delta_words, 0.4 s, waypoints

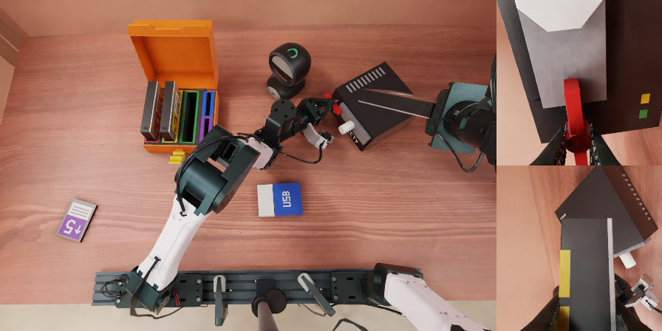R 326 478 259, 10 78 62, -12 63 -77, 26. L 203 720 407, 84 13 53, -17 98 4, 17. Camera 787, -2 95 31, 100 2 0

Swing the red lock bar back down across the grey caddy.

R left 45 down 37 away 42 tipnear 2 ccw 13 tipright 2 close 26 L left 18 near 11 tipnear 1 cw 1 tipright 1 open 31
